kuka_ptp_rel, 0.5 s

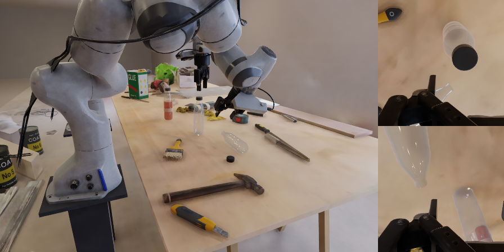R joints -68 51 73 -122 -17 132 -68, 539 -181 150, -12 57 -81, -97 11 22, 70. L joints -22 10 -9 -113 1 124 15, 516 4 242, 2 -1 -100, 73 68 1, 77. Camera 33 -1018 450, 35 87 -34, 93 -37 0

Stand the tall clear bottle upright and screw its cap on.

R: PTP_REL {A1 11.36, A2 -18.67, A3 -15.60, A4 -7.87, A5 -10.50, A6 9.82, A7 27.92}
R: GRIP(64.7)
L: PTP_REL {A1 2.69, A2 0.67, A3 -2.88, A4 -0.27, A5 -3.80, A6 2.29, A7 33.01}
L: GRIP(87.2)
